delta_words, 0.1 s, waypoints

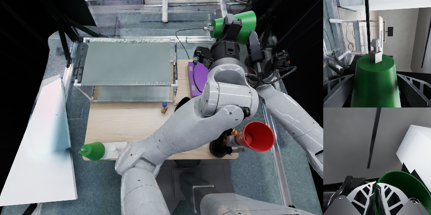R 250 331 326, -55 -78 30, 19 24 95, 5. L 183 342 362, 16 17 97, 2 -99 17, 62. Camera 792, 0 95 32, 100 0 0

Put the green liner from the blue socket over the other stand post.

R right 1 tipaway 0 close 5 L right 1 tipaway 0 close 6
